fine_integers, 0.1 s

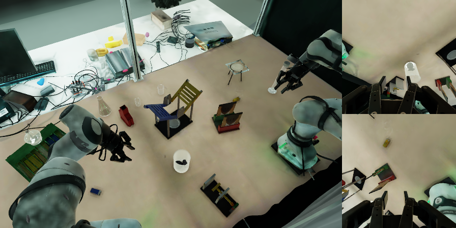R 227 -535 294, 11 40 -91, -70 -61 -36, 40. L 283 329 272, -27 -43 -86, 78 -62 6, 51. Camera -189 381 1154, 52 -29 -80, -49 -87 0
22658,-53469,29414,-24926,10646,771,3963,28280,32889,27180,25180,11833,-6459,5057

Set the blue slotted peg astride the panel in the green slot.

22669,-53470,29417,-24924,10647,763,3985,28900,37784,27308,25631,11508,-6271,4991
